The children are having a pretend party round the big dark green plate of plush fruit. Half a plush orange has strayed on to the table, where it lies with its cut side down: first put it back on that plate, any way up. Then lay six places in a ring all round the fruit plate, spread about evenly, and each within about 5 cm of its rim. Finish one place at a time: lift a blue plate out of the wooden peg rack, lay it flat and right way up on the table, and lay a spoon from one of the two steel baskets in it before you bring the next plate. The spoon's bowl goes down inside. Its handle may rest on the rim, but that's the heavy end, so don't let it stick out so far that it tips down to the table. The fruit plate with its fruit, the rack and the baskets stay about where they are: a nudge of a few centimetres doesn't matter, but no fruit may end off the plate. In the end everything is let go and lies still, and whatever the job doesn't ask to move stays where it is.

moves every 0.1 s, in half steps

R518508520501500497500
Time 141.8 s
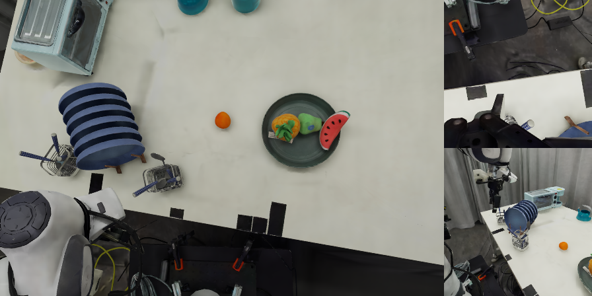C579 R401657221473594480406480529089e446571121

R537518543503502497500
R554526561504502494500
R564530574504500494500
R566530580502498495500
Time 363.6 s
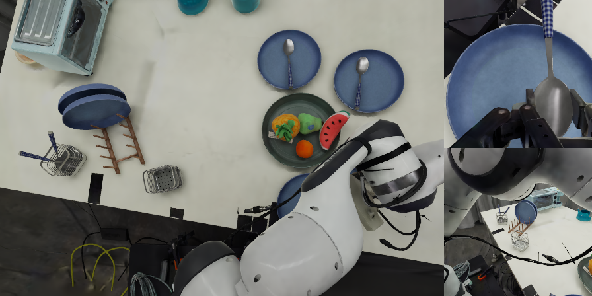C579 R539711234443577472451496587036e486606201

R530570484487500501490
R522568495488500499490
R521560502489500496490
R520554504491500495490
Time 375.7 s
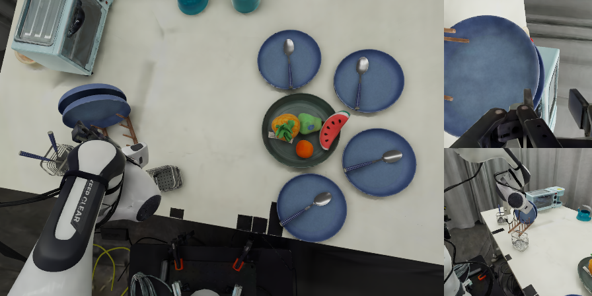C579 R375669291429534562471406518040e439571167

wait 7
R486508513
R468516527
R448526545
R434534558
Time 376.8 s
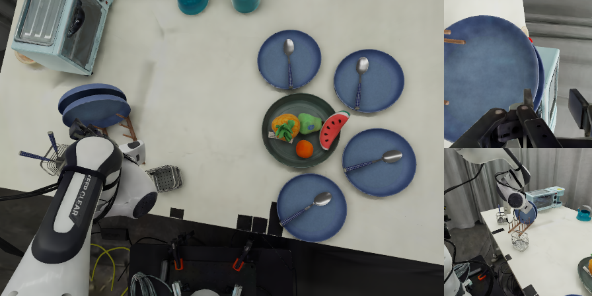C579 R371670293429534562471406518040e437573170

R436536557
R440536557
R447530552
R456524548
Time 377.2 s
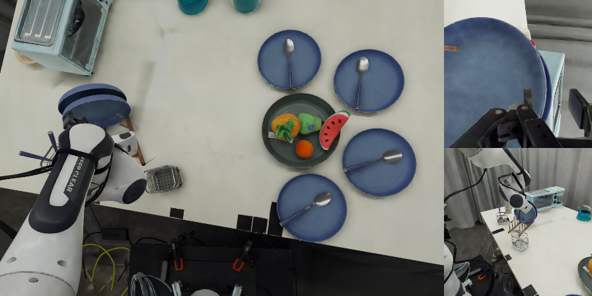C579 R363675300429534561471406519040e433577179

R462518541
R469514534
R473510527
R478508523
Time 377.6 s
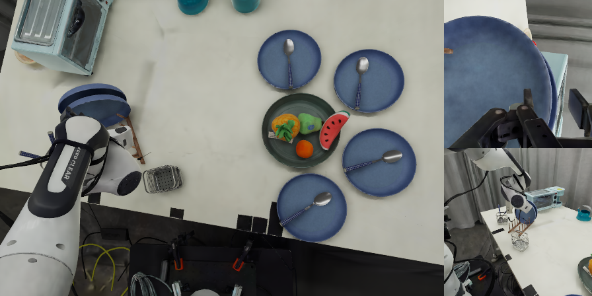C579 R359678304429534561471406519040e431580184

R481506522
R480506520
R480506520
R483504516
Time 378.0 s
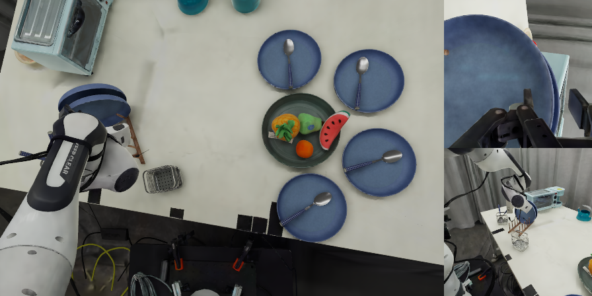C579 R357679306429534561471406519040e430581186

R486502513499502498480
R491500510500502500480
R494498507500500500483
R495498504502500499494
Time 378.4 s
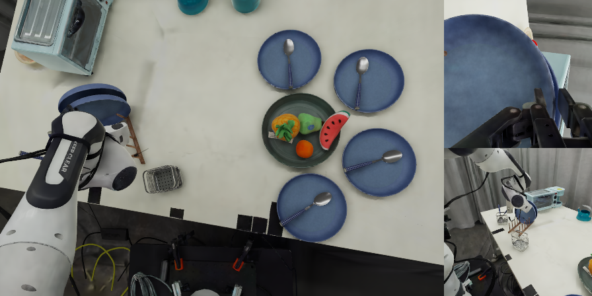C579 R356679307429535562471406519020e429582187

R495498504
R497498503
R497500503
hold
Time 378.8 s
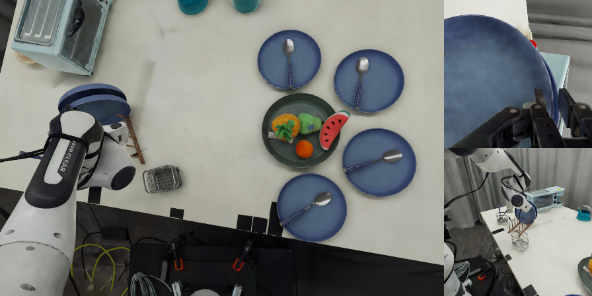C579 R355679307429535562470406519020e429582187

hold
hold
hold
R503498501500500500480
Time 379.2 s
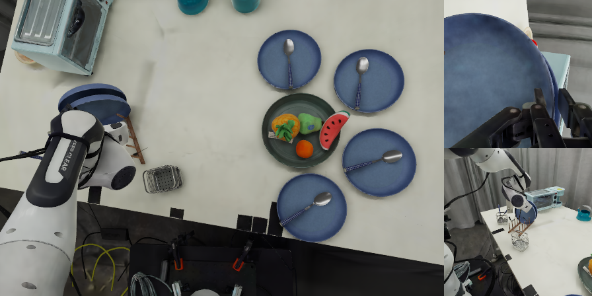C579 R355679308430535562470406519019e429582187

R502498499500500500480
R499498498500500500484
R499500498500500500495
hold
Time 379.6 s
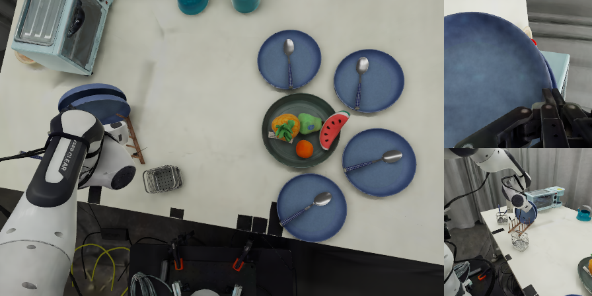C579 R355679308430535562470406519005e429582187

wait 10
R503472492503500501496
R503442488506500504496
R503404488506500504496
R505370487505500502496
R509342481
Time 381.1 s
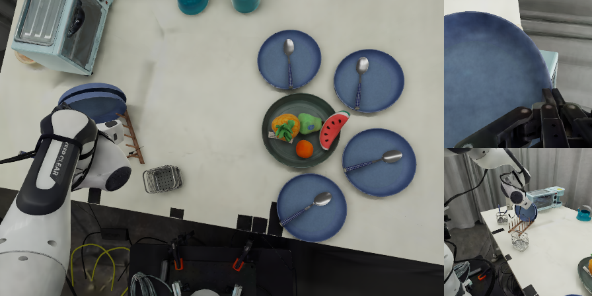C579 R355670308430533563471406516004e430580183

R512330473
R533342485495492494496
R549362498489486485496
R549406502488488488496
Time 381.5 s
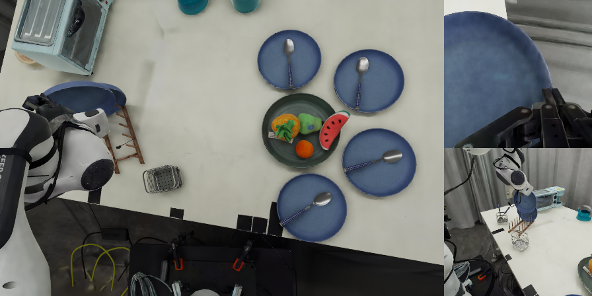C579 R358649307429537559465408516004e434574174

R557434520486488482496
R560454532481484478496
R551466536482484480496
R558466542479482479496
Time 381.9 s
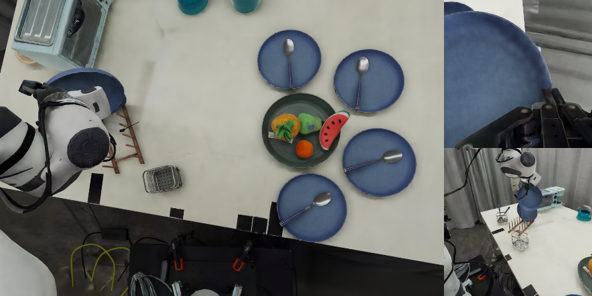C579 R367642311430550551453414519004e437573172

R566470545478480475496
R552480538480484480496
R561490538479482477496
R567500538476480471496
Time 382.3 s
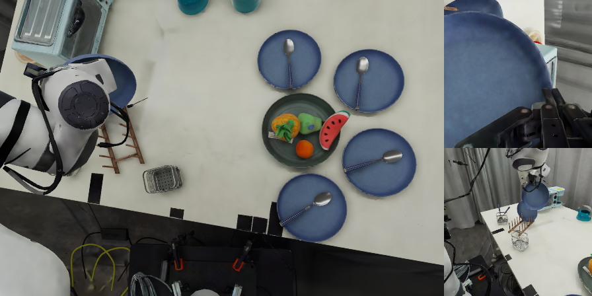C579 R376640315432562540440422520004e439574176

R580512532472476467496
R591520532470476463496
R569518526477484473496
R568528520479484472496
